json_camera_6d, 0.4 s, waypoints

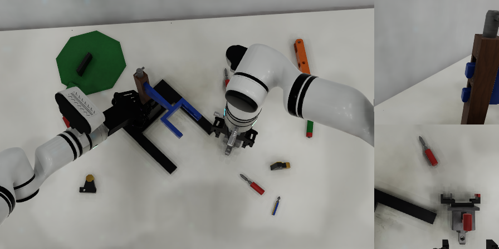R 95 27 979, 0 28 96, 93 36 -11, 53. L -90 -56 1020, 61 -45 65, 72 67 -20, 20. Camera 1038, 0 -29 -96
{"right": {"position": [0.095, 0.027, 0.979], "rotation": [0.377, -0.889, 0.260, 0.926, 0.362, -0.107], "gripper": 0.053}, "left": {"position": [-0.090, -0.056, 1.020], "rotation": [0.343, -0.590, -0.731, 0.715, 0.668, -0.204], "gripper": 0.020}}

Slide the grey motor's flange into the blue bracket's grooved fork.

{"right": {"position": [0.101, 0.022, 0.999], "rotation": [0.379, -0.887, 0.264, 0.926, 0.363, -0.109], "gripper": 0.054}, "left": {"position": [-0.090, -0.056, 1.020], "rotation": [0.343, -0.589, -0.731, 0.715, 0.669, -0.204], "gripper": 0.000}}
